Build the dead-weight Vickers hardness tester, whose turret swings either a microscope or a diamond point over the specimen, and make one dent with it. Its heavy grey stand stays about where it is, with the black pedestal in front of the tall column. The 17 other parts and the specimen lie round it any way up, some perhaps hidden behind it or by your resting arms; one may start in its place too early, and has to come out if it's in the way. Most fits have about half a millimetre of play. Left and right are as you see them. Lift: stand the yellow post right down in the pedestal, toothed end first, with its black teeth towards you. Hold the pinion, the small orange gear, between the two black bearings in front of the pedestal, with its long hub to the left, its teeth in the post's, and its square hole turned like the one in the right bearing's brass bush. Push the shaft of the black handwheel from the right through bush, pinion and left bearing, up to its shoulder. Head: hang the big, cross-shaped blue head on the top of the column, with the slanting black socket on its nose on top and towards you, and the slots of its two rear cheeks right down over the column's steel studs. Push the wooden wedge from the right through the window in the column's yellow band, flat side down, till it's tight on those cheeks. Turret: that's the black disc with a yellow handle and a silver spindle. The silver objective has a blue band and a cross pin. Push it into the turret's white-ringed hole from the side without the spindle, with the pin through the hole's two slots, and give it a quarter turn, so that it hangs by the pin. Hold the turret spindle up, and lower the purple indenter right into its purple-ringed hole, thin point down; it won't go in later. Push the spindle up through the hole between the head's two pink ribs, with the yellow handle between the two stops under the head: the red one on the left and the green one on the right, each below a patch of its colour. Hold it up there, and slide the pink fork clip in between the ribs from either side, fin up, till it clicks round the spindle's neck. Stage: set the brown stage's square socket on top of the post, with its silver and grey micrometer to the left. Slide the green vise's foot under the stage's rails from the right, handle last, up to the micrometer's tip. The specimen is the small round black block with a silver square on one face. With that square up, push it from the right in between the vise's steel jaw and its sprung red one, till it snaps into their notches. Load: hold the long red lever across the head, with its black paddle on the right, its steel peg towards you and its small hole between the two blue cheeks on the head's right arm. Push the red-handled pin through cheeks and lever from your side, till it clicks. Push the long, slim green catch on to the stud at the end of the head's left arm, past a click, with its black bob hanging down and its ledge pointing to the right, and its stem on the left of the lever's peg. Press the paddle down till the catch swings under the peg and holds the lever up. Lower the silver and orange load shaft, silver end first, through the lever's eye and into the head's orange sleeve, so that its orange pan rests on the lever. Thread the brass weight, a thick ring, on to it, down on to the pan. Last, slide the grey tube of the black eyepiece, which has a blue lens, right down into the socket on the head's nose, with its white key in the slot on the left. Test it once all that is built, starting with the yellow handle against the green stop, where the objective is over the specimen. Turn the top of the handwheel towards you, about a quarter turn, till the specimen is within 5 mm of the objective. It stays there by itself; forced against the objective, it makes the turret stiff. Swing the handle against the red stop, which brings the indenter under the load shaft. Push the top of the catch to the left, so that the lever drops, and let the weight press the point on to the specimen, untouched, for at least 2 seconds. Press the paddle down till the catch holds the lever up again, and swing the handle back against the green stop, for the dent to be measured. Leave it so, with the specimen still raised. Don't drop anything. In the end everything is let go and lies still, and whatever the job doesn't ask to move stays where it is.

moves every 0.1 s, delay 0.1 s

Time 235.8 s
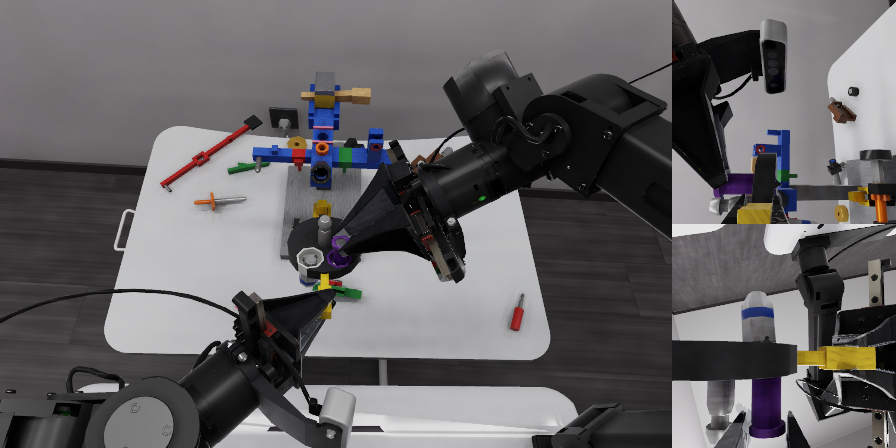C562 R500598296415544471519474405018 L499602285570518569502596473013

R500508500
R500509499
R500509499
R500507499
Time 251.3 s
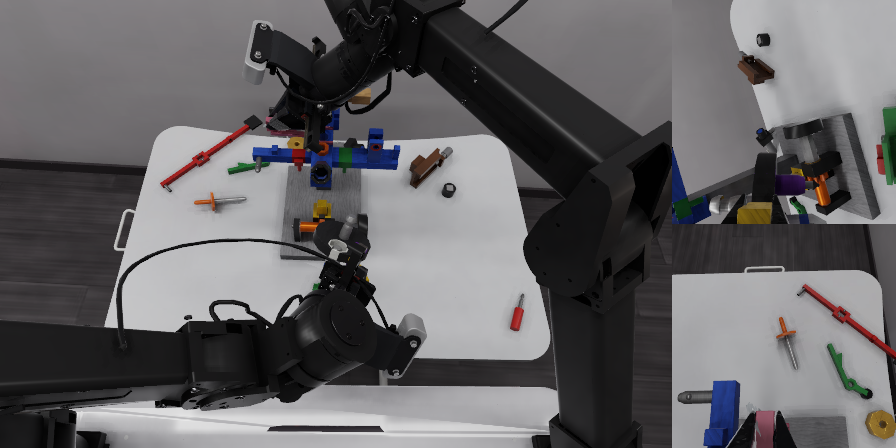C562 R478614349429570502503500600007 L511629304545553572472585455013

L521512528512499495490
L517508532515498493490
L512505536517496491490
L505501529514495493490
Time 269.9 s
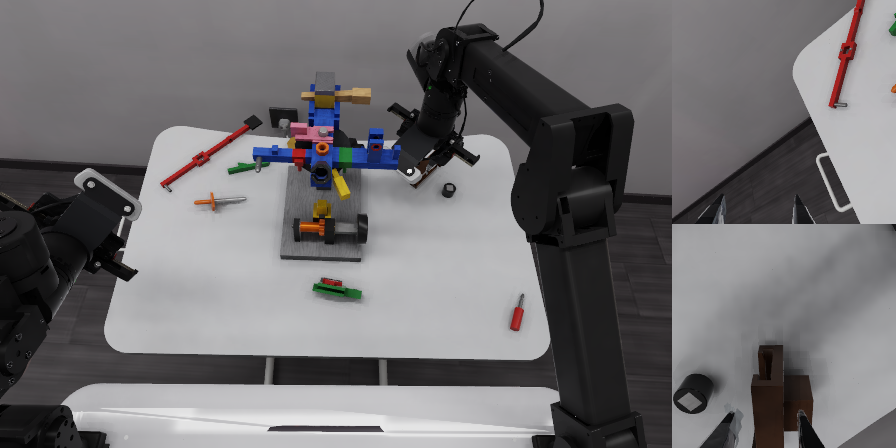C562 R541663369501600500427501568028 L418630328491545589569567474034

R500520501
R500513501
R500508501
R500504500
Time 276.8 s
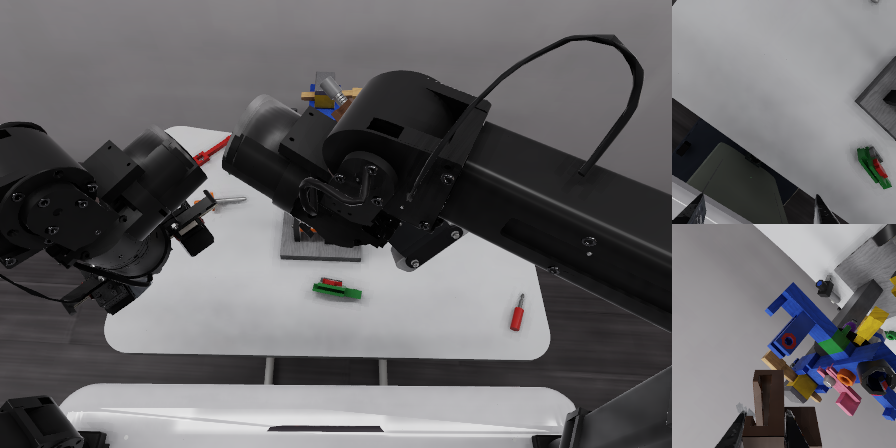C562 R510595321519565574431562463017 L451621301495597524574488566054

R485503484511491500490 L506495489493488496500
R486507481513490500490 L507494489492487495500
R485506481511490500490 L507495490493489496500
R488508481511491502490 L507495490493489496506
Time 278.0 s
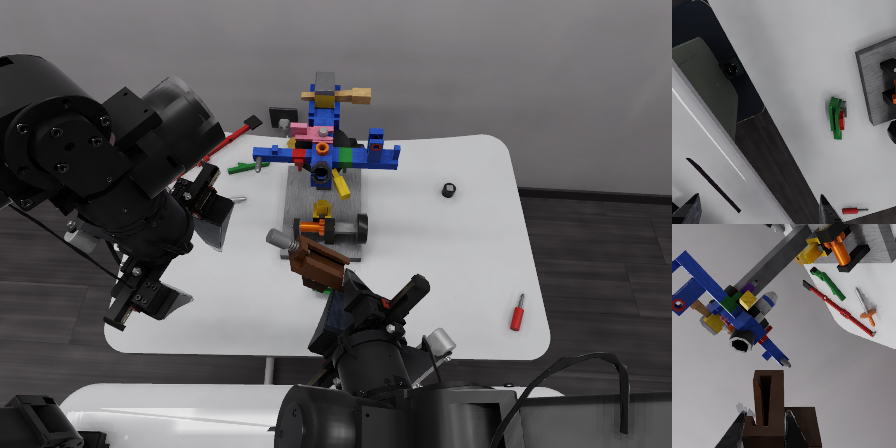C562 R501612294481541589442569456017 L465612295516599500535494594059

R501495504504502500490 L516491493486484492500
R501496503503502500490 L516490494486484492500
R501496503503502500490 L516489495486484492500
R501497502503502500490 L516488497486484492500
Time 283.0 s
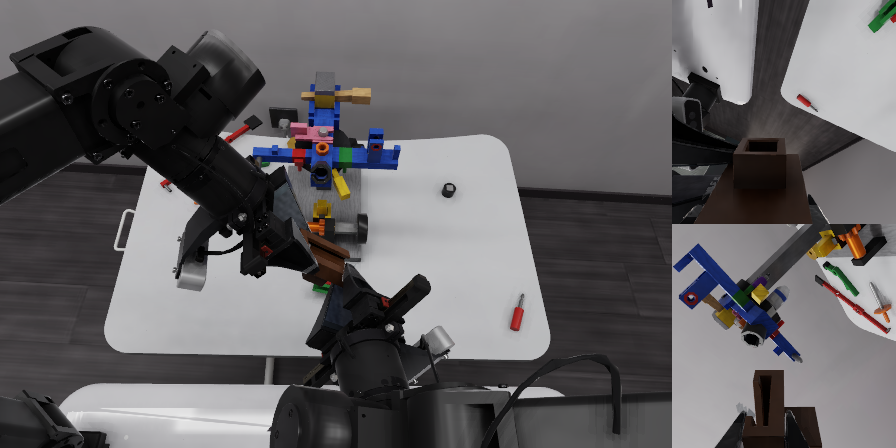C562 R501611295483538591441570460017 L494606297561576479484539591046

hold
hold
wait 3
R500500500500500500522
R500500500500500500522
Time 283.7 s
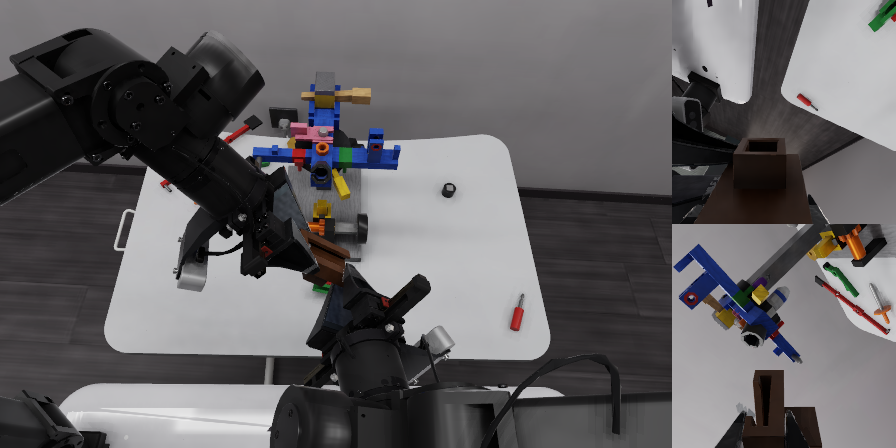C562 R502611295483538591441571460018 L494606298562576479484539591046

R500500500499500500518
hold
R500502500
R500503499
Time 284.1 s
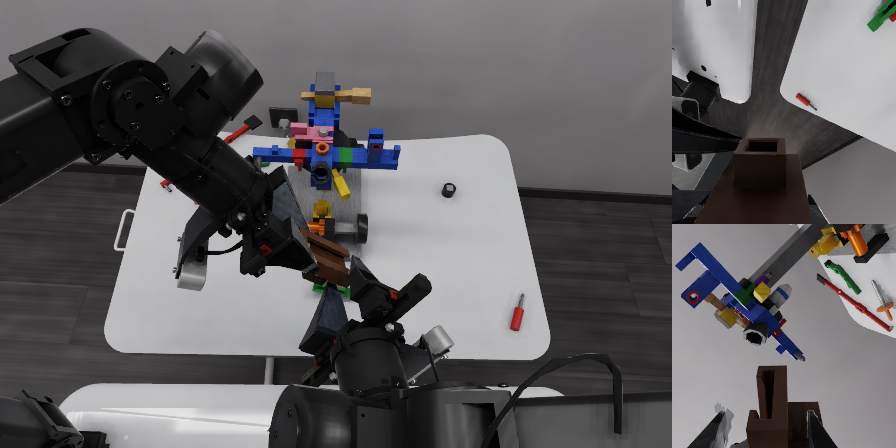C562 R501610295484537591440570461037 L494606298562576479484539591046

R500503499
R501500495
R502497490
R502495485
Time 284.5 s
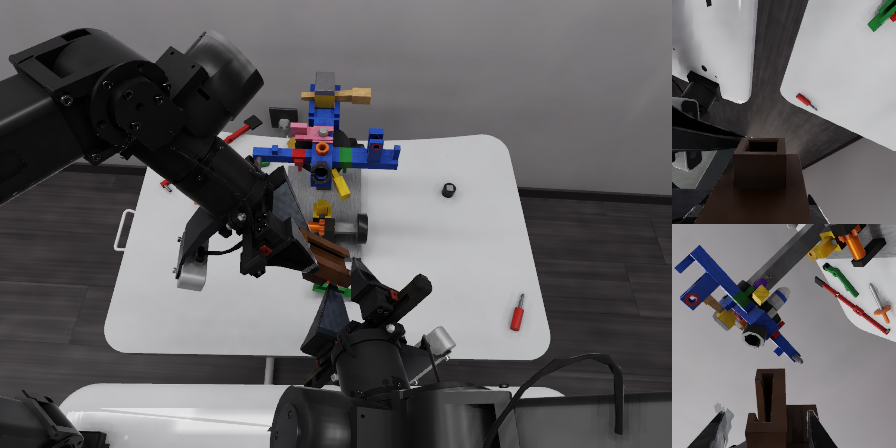C562 R502610294483538591441570460037 L494606298562576479484539591046

R504493484
R505492484
R506492485
R511490491499507505500 L504511504504499494490
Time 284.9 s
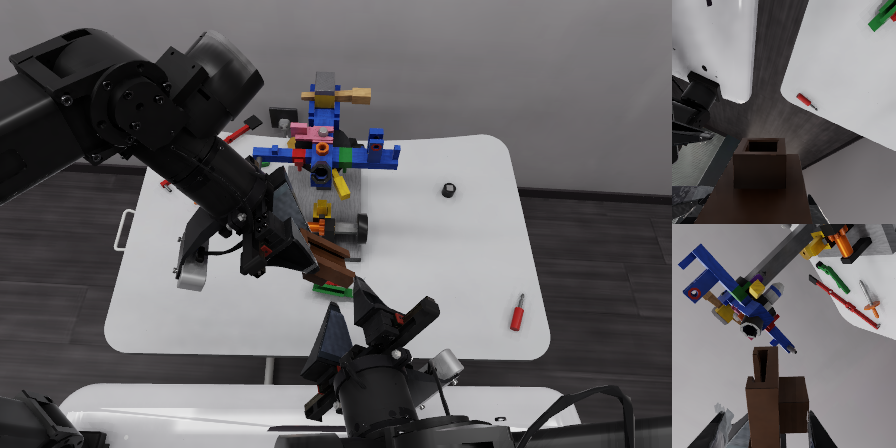C562 R502608287483540590441569458037 L494606298562576479484539591046

R517487498497513510500 L509521509509498488490
R519489506495516513500 L510527513513496483490
R519494511494517513500 L510527514514495481490
R517498512493516512500 L505528510512496481490
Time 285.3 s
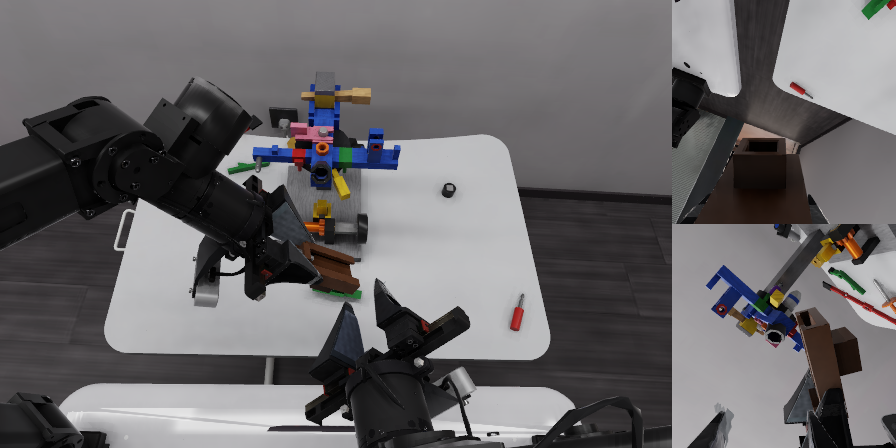C562 R508604288493543590426558467037 L495617299574567489487531594046

R516499511494515511500 L501530507510496481490
R512500508495511508500 L500523506508497485490
R511500507496510507500 L497521504505498486490
R511500507496510507500 L493523502504499486490
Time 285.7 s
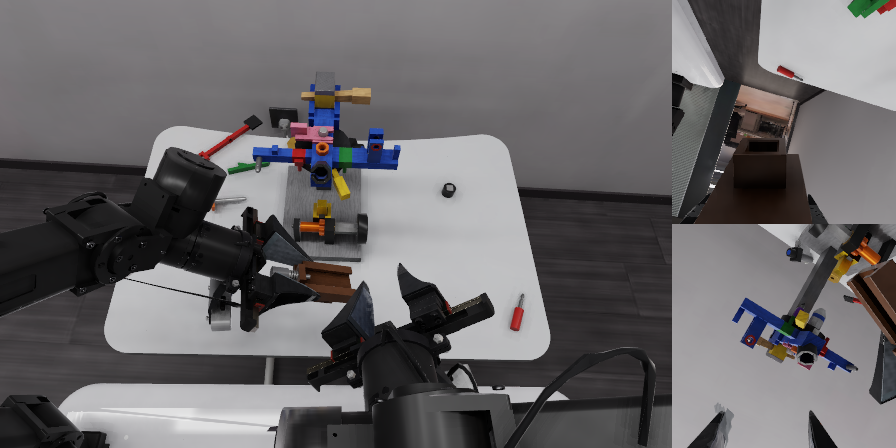C562 R512603291501547588416548475037 L494628299584554496488526596046

R512500508496511508500 L489529499502499487490
R508500504497507506500 L494517502502499491490
R509500504497508506500 L496511516503500491490
R511500506497510507500 L496513527502502490490
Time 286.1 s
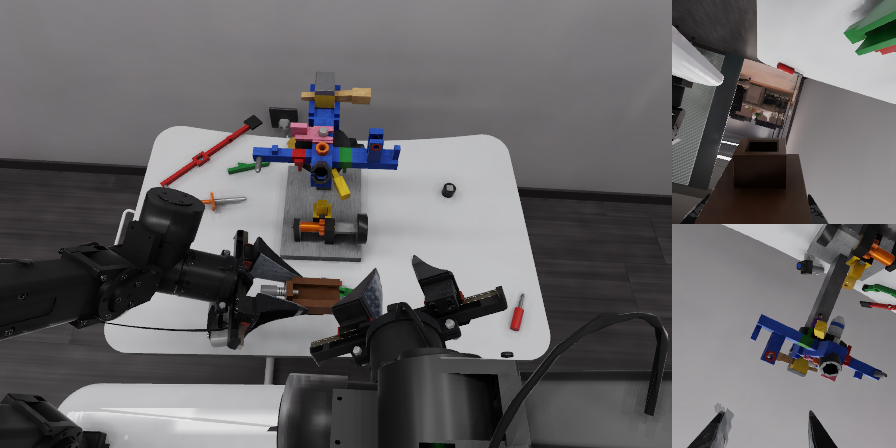C562 R515603294507552585409539484037 L491638299591542497491527596046

R512500507497511508500 L494517529502502491490
R511501506497511508500 L498507533505503492490
R511501506497511509500 L502501537507504493490
R512501506496512509500 L503500540508503494490
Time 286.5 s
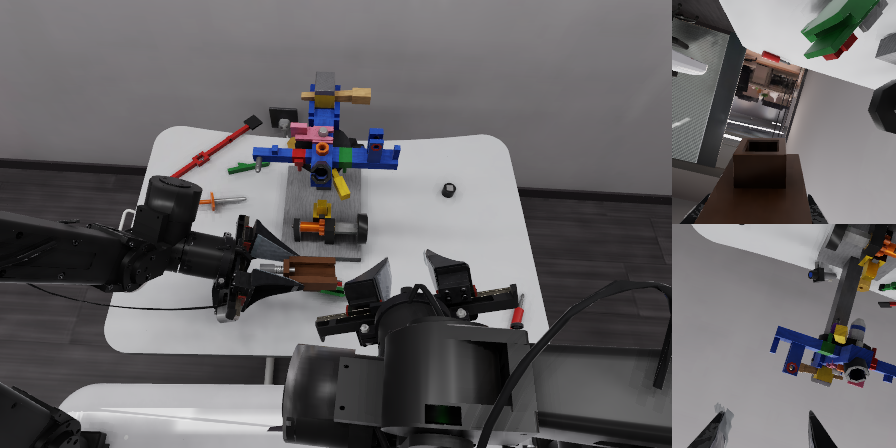C562 R518603297512555583405530494037 L490643310594534496495526596046

R508500503497508506500 L501502524505502496490
R508501503498507506500 L501500523505502497490
R510502503498509506500 L502498530506503497490
R511502505497511508500 L502498538508502497490
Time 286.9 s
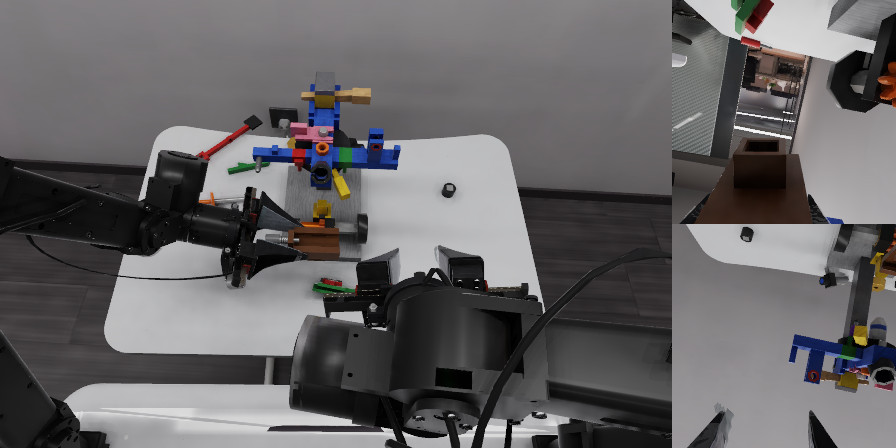C562 R522603299517559579402520506037 L491643323595529495499518598046

R507502503497508506500 L501500524505502498490
R507501502498507505500 L501500519505502498490
R507501502498507506500 L501499520505502498490
R508501502498508506500 L500498522505501498490
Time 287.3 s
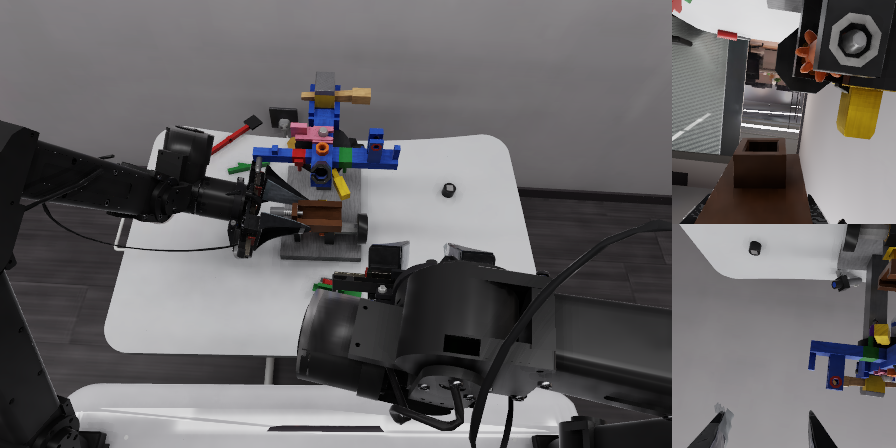C562 R525604300520562575402513515037 L492642333596527496502511599046

R506501502498507505500 L500498517504501498490
R505501501499506504500 L501499513503501498490
R504502500499504503500 L500500510
R505502500499505503500 L500502508502501499490
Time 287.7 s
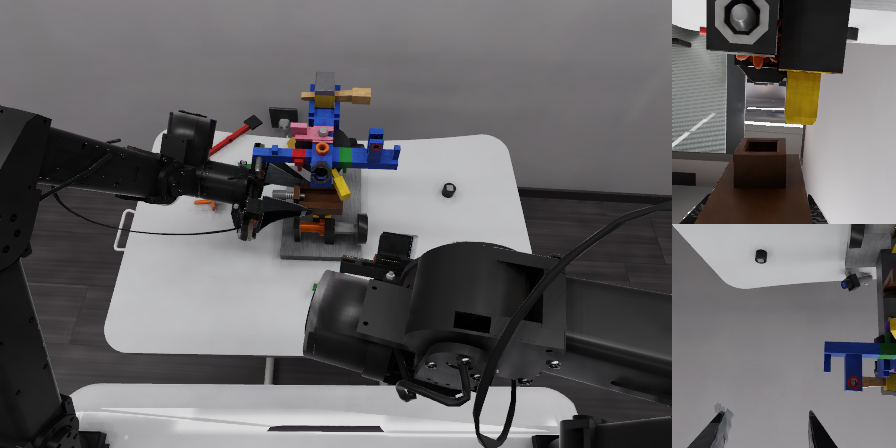C562 R526604301522564573403508522037 L492642338597526496503506600046

R506502501498506504500 L500504507502501500490
R507502502498507505500 L500505507502500500490
R506501502498507505500 L499505507502500499490
R506501501499507505500 L499505508503500499490
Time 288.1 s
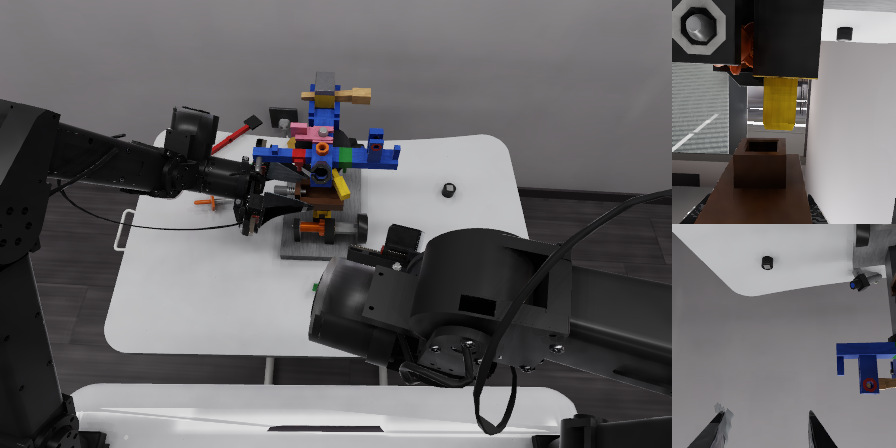C562 R528604302524567570405503530037 L492643341597526496503505600046

R504501500499505504500 L500503507
R503501499499502502500 L500501504
R502501499
hold
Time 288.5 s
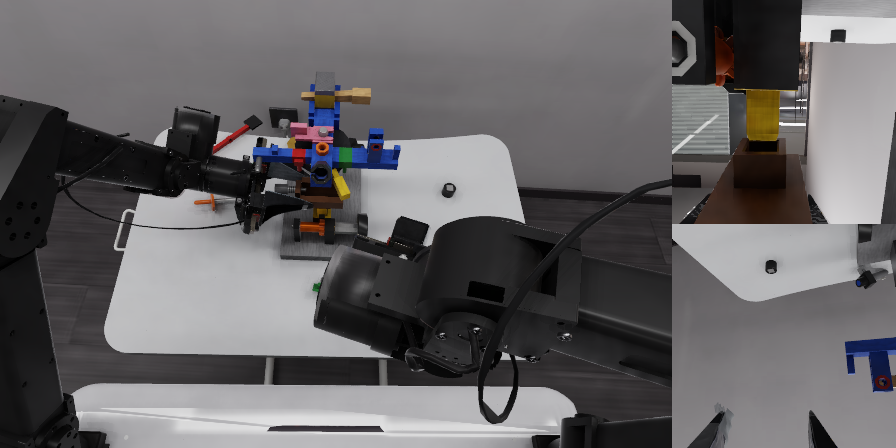C562 R529604302525568569406500533037 L492644342597526496503503600046

hold
hold
hold
hold
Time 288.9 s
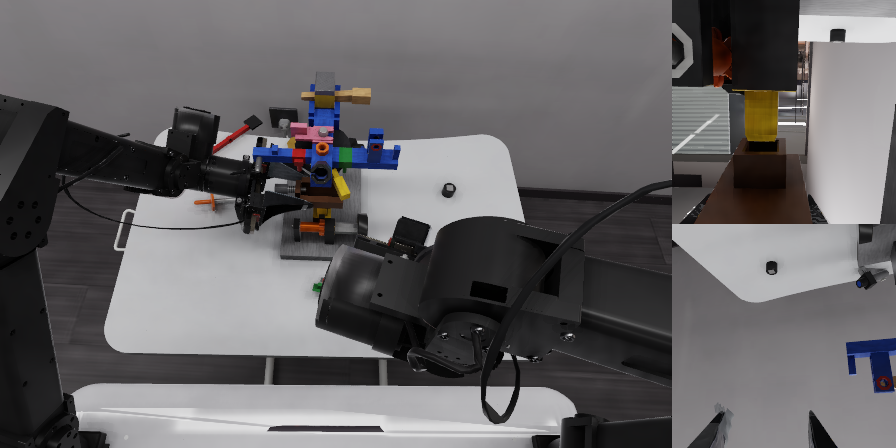C562 R529604302525568569406501534037 L492644342597525496503502600046

hold
hold
R505501502499507505500 L500500500501499500490
R510503504498513509500 L500501500
R507502503499511508500
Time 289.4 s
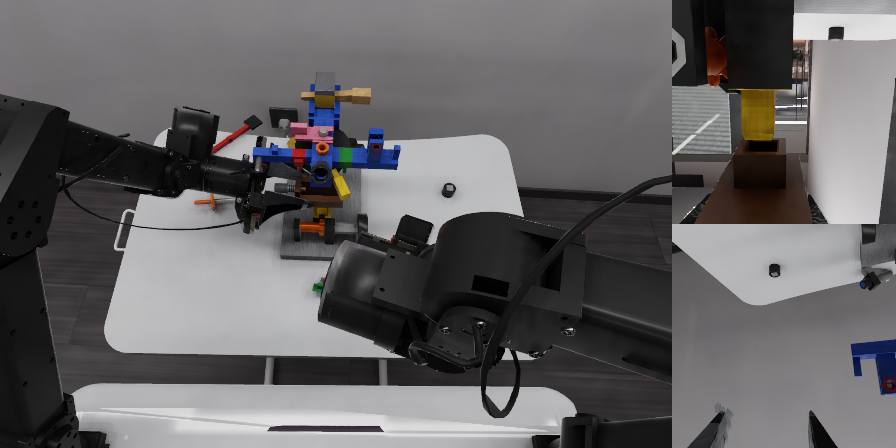C562 R531605303527570566409497540037 L492644342597525497503501600046

R506501502499510508500 L500502500
R506501502499510509500 L500503500
R507501503499511509500 L500503500
R504501502500507506500 L500503500
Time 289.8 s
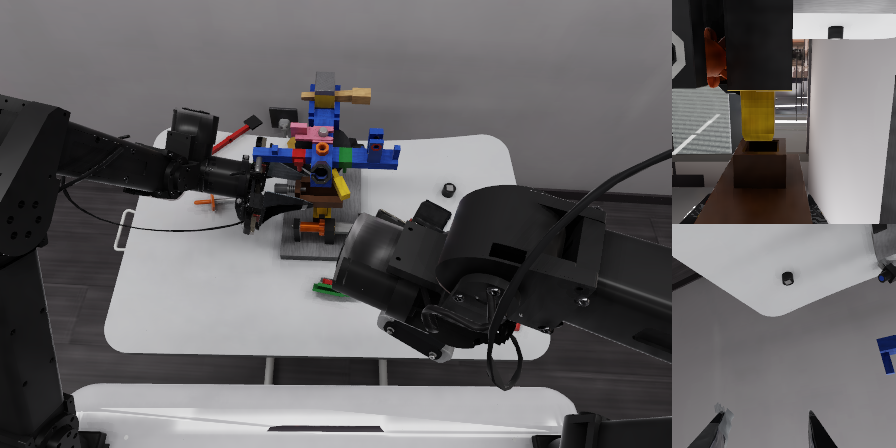C562 R534606304528573562414491550037 L492644342597525497503500600046

R503501502500508506500 L500506500
R504502502500509508500 L500508500
R505502503499511509500 L500509500
R503502502500508507500 L500506500
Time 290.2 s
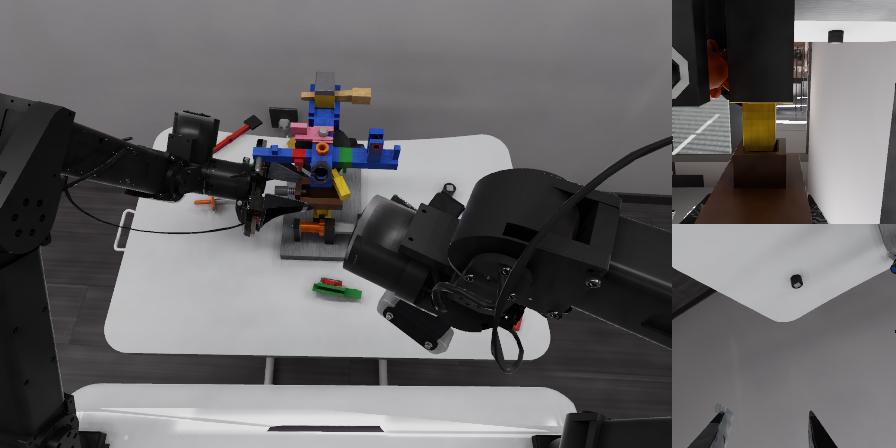C562 R537606305529576558422484561037 L492646342597525497503501600046

R500501501500504504500 L500504500
L500502501
L500502500
L500502500
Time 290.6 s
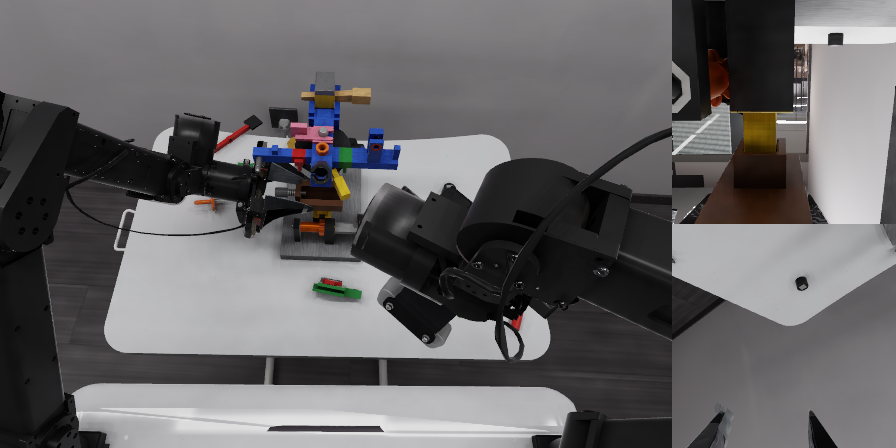C562 R537607305529577556425482563037 L492647342597525497503501600046

L500502501
hold
hold
hold
hold
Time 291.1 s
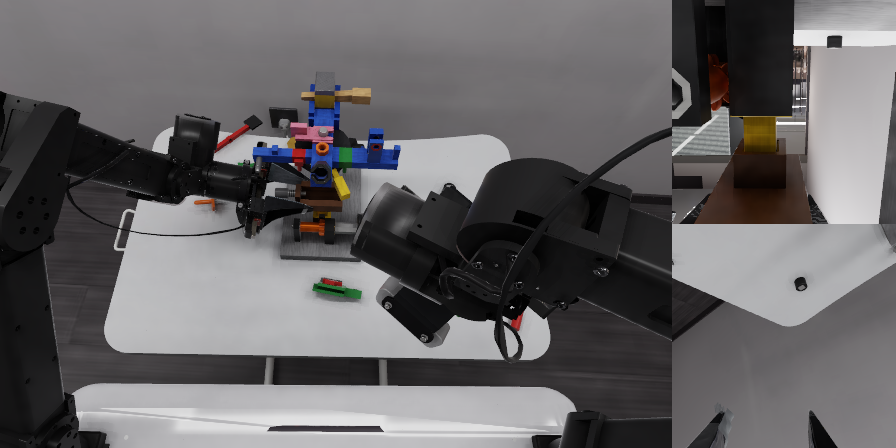C562 R537607305529577556425482564037 L492647342597525497503501600046

hold
R504501501500507505500 L500502500501500500490
R507503502499512508500 L500503500
R507502502499511508500 L500503500
R504502502500508506500 L499504500
R504502501500508506500 L499507500
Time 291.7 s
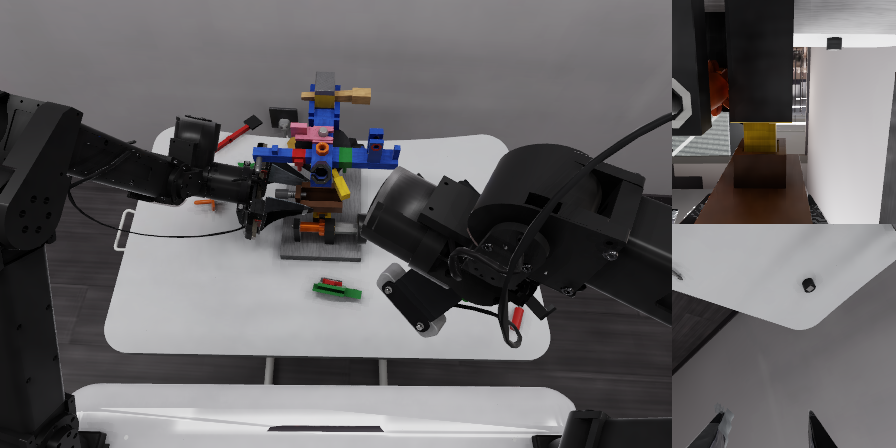C562 R539607306529580552435476572037 L492648342597525497503501600046

R504502501500509506500 L499508500500500501490
R505503501500509506500 L499508500
R503502501500506505500 L499506500
R501501501500503503500 L499505500
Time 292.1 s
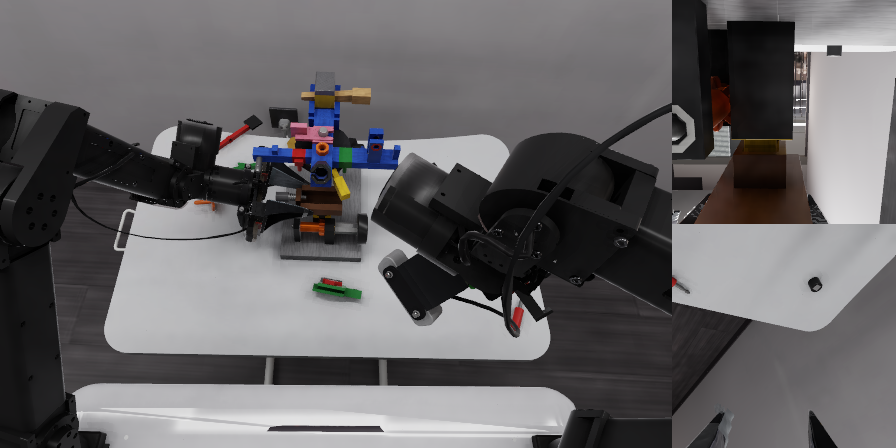C562 R540608306528582550444472578037 L492650342597525497503501600046

L499505500
L499504500
L499504500
L499504500
L499504500
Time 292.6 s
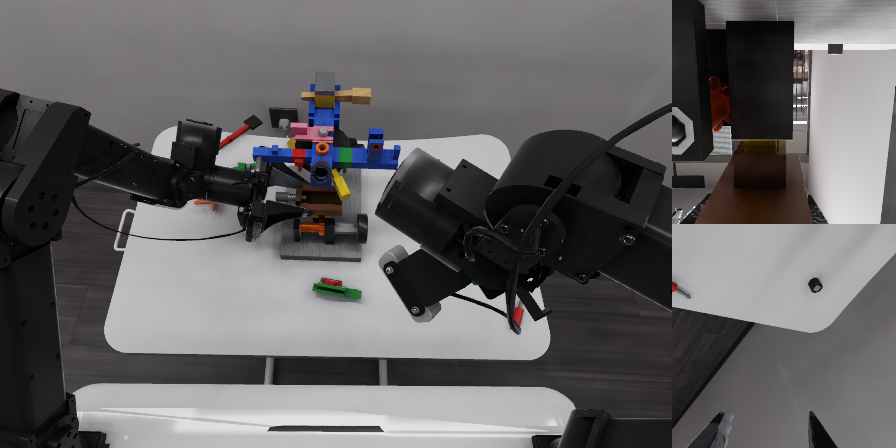C562 R540608307528583549446471579037 L492650342597525497503500600046

L499504500
L499504500
L499503500
L499503500
L499503500
L499503500
L499503500
L500503500
L500503500
L500503501
L500502501
L500502500
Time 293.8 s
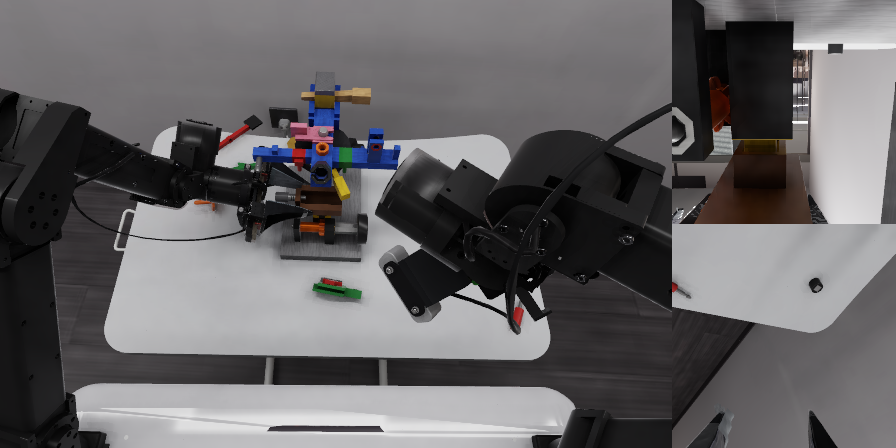C562 R541608307528583549446471579037 L492650342597525496504500600046

L500502500
R504502501500506504500 L500501500500499501504
R507504502500513509500 L500500500500500500500
R508504503500517512500 L500500500500500500522
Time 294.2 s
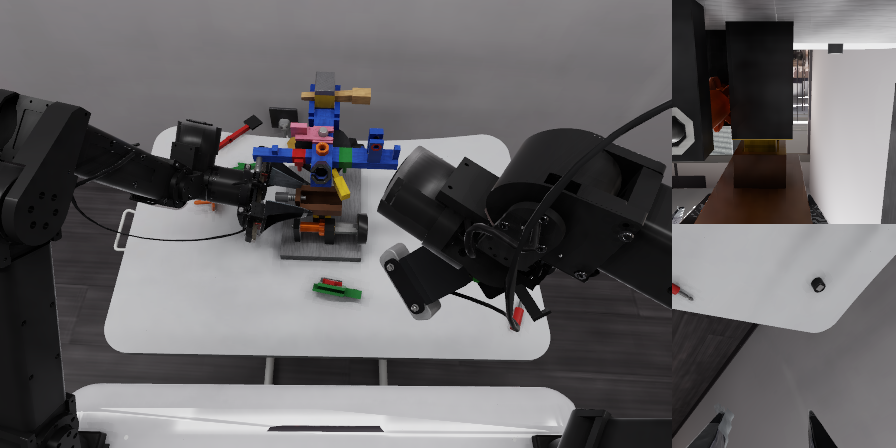C562 R542609307528584547453470583037 L492650342597524497504500600046

R507504503500518514500 L500500500499500500522
R506504503500518514500 L496491499501502497515
R506504503501518513500 L493480500504504494500
R505504503501518513500 L485477501504504493500
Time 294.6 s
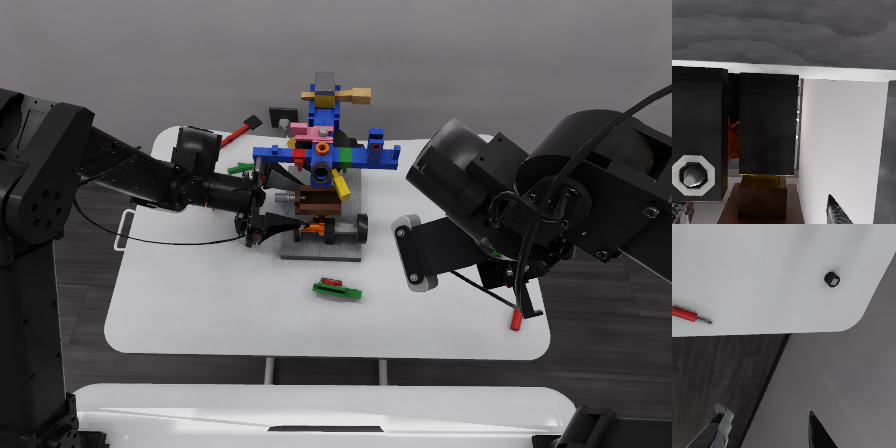C562 R545611308525588541475465590037 L490655342595531499499504600066

R505504503501518513500 L481473500504505492500
R505504503501518514500 L479470499504505492500
R504505504501518514500 L479470499504505492500
R503504504501516512500 L479463493507505492500
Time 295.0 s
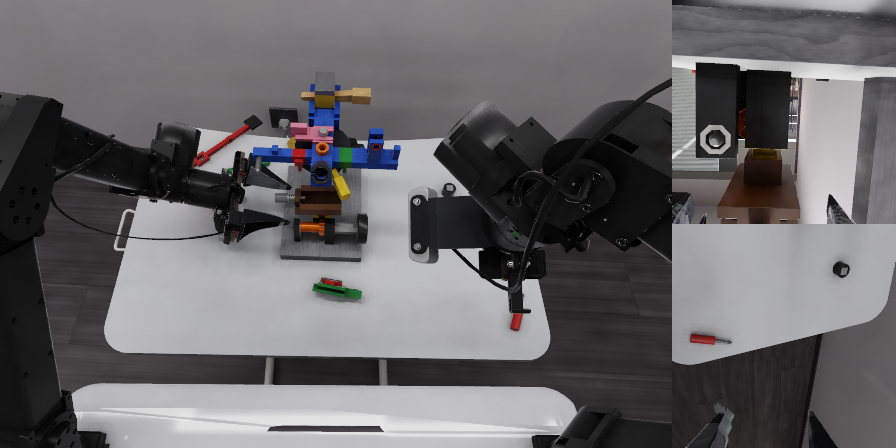C562 R548613309519591536506462592037 L480653342594533499499505600066

R502503504501514510500 L480456487509506493500
R502502503501513509500 L481451484510506494500
R501502503501512509500 L489453478511507496500
R501502503501512509500 L497455474512507498500
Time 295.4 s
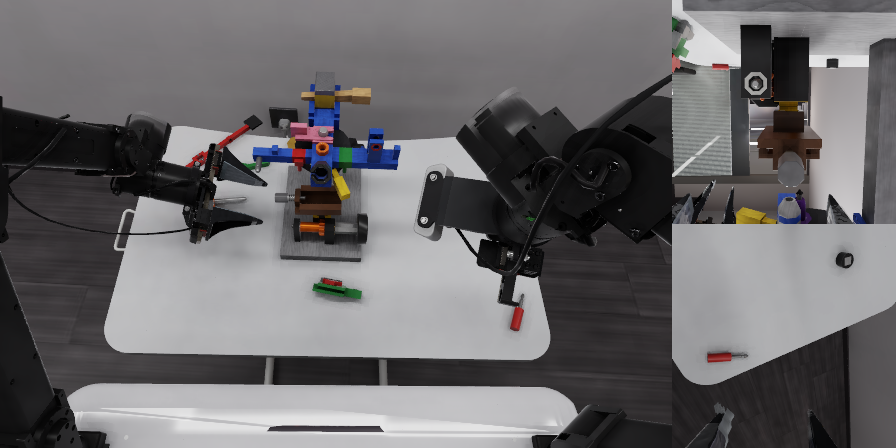C562 R550614311515593533526464590037 L472643336593536496505499600066

R501502504502512509500 L502458472513507500500
R500501503502508507500 L503468483510505498500
R500501503501508507500 L505472481510506498500
R501502504501510508500 L508473474512507500500
